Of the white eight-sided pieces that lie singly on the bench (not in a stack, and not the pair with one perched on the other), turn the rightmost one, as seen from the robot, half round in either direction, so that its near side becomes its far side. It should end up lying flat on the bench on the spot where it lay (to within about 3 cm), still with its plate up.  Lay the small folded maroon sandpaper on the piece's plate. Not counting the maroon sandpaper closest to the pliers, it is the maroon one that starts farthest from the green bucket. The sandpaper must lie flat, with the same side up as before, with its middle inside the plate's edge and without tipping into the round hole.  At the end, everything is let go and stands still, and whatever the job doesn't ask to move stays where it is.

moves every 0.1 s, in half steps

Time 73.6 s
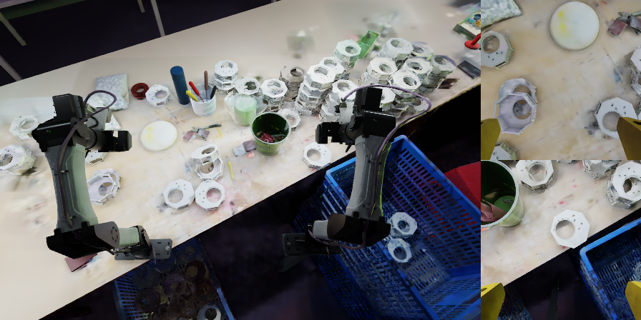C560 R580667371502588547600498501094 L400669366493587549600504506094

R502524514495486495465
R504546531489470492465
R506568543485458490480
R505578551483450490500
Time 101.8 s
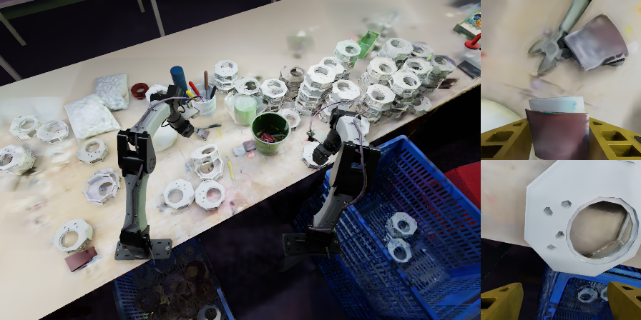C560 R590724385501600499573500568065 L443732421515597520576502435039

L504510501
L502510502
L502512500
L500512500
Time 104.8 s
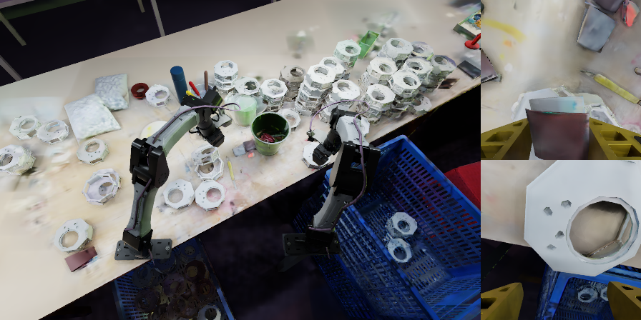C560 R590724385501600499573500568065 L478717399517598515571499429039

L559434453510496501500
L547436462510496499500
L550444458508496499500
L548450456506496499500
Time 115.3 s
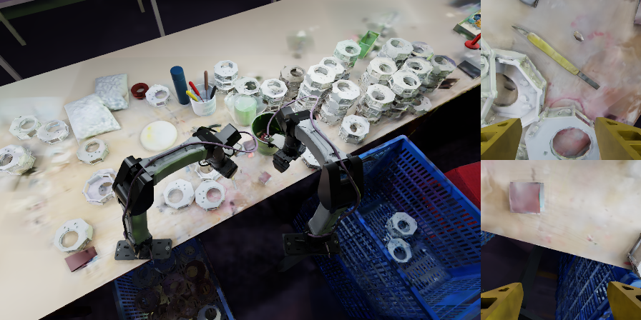C560 R548712371503600494568502573065 L488718368512597520579503439059

R433480491510506503500 L435444491505494495500
R417484487510504503500 L419444489503494496500
R432484493510502503500 L435448491503494496500
R443508505510504503500 L435444491504494497500
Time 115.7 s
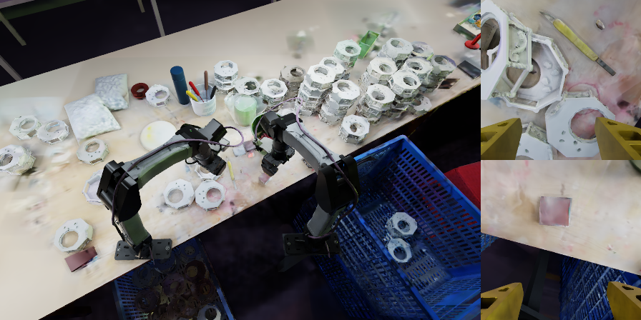C560 R538712367504600495567501574065 L478713368512597521582502442059

R450532512509506505500 L431448487504496499500
R446552513507504505500 L421450484502494498500
R452548510506502503500 L433452487
R467546518507502505500 L445454487502496498500
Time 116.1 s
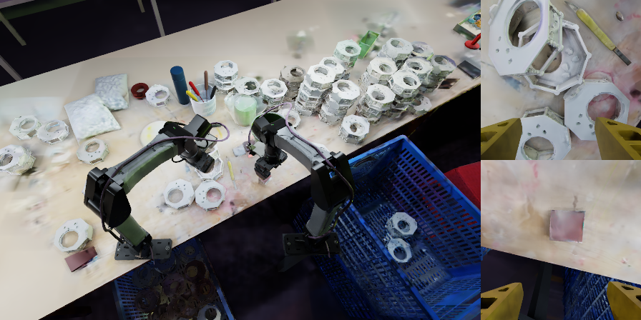C560 R531719366504600495568501573065 L466708368511597522584503446059

R479540523509502505500 L456462484
R487540522509500505500 L458466484500500498500
R489538521507500505500 L460466485502498498500
R489532521507500505500 L466466485
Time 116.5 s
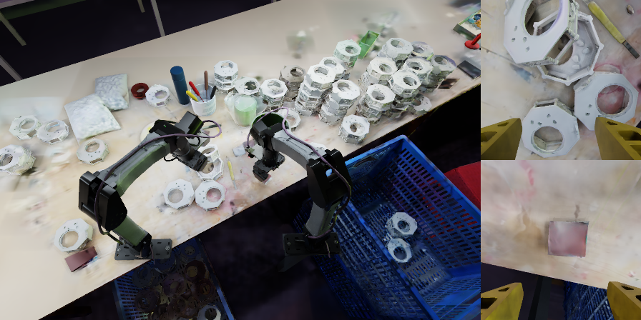C560 R531725367504600495569501573065 L461706368510597522585503447059

R489524521507500505500 L472470484
R489520519507498505500 L476472487503500496500
R492520517507498505500 L478472487
R494520515506498503500 L478472487503498496500
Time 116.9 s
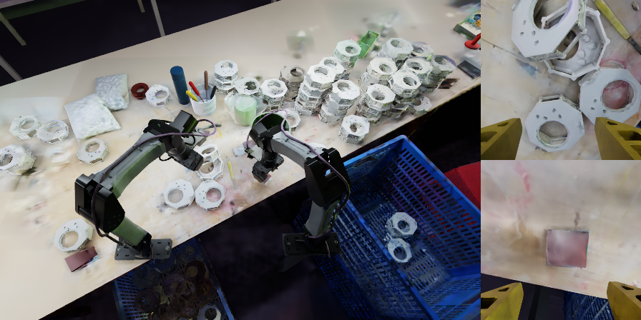C560 R530728368503600496569500573065 L458704368510597521585502448059

R494522515506498503500 L480470487
R494516515506498503500 L484472486
R494510513506498503500 L490476487
R494504513506498503500 L494476487
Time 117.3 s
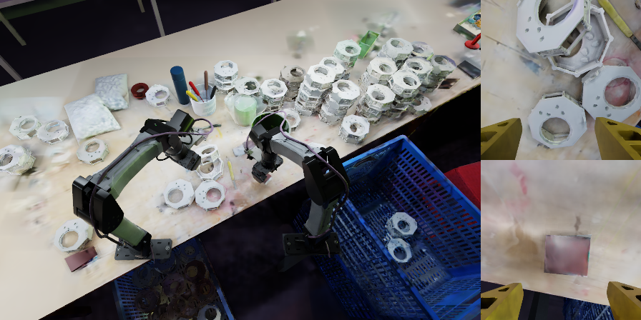C560 R530730368503600496569500573066 L456704368510597521586502449059

R496502512506498503500 L496478487
R497502510 L495478489
R497502510 L495478489
R497500508 L495480491
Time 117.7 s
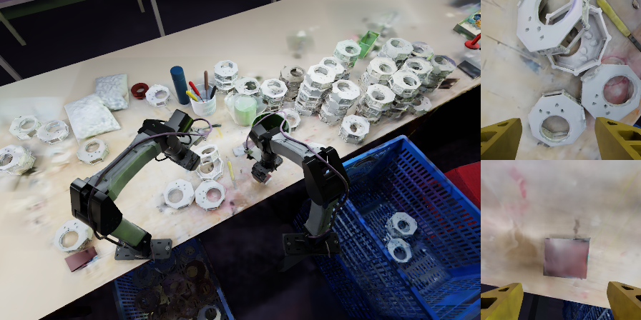C560 R530731369503600497569500573066 L455702367511597522586502448059

R497500506 L497488494
L498496498
hold
hold
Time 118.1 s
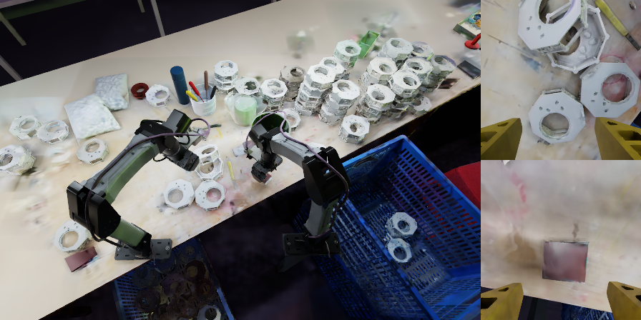C560 R529731370502600499568500573066 L455701366512597523586502448059

hold
R502528498500504500500
R502558498500508500500
R502556498500510500500
R497554506500508502500
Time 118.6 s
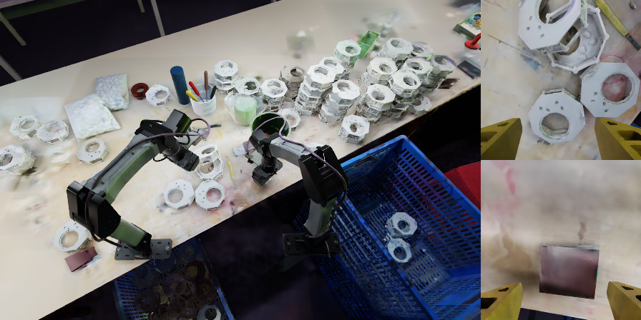C560 R530738368503600497569500572066 L455701366512597523586502448059

R492546513504506503500
R492532513504506503495
R495522507504504503495
R495508505504504503494
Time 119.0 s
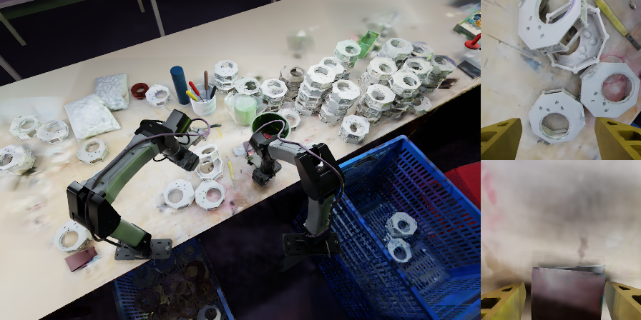C560 R530743369503600497570500572061 L455701366512597523586502448059

R496504503502504502494
R496502501502504502494
R496502501500504502494
R498502500500504502494
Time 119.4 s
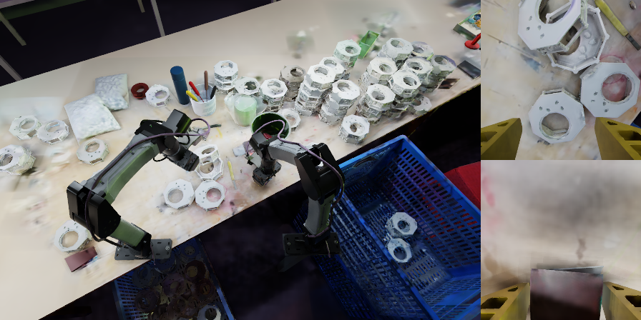C560 R530743369503600498570499571053 L455701366512597523586502448059

R498502500500502502494
R498502500500502500494
R498502498500500500494
R498502498500500500494
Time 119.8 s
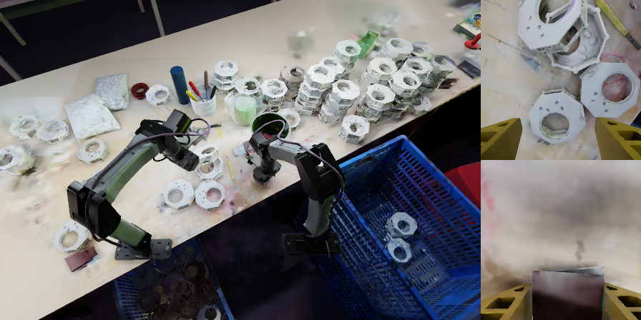C560 R530743369502600498571499570045 L455701366512597523586502448059

R500502498498500500494
R502502498498500500494
R500502498498500500494
R501502496498500500495
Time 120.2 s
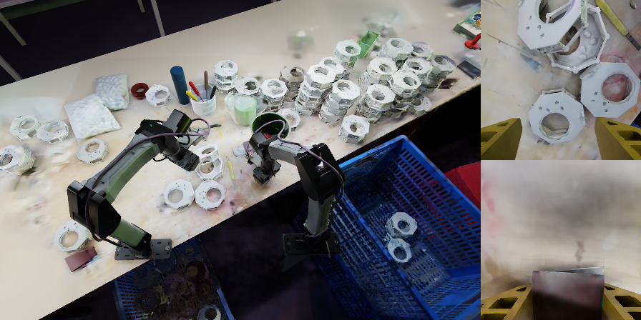C560 R530743369502600499571499570043 L455701366512597522586502448059

R501502496498500500495
R500486498498500500507
R500468498
R498436500
R498404500
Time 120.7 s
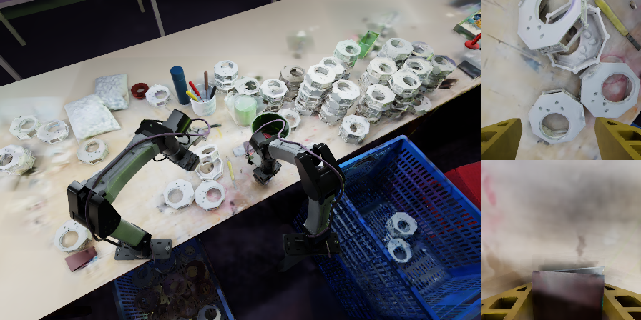C560 R530741369503600497571500570043 L455701366512597523586502448059

R496410503
R498428502
R503458494
R503472494
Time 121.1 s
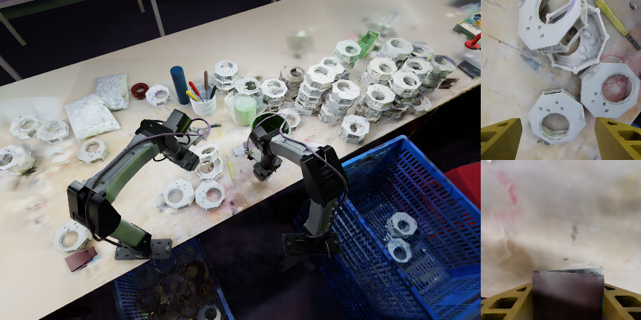C560 R530734369502600498571500570043 L455701366512597523586502448059

R500472498
R498474502
R497474504
R497478506
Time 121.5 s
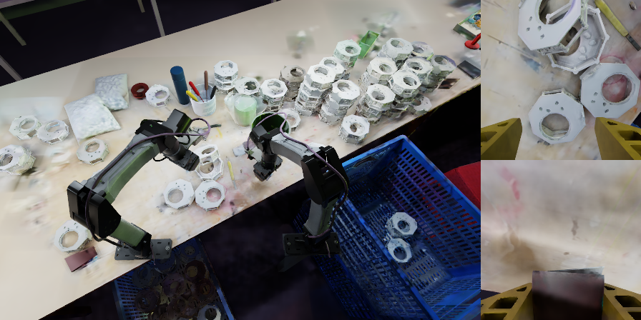C560 R530732369503600497571500570043 L455701366512597523586502448059

R497486504
R500496502
hold
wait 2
R504456503
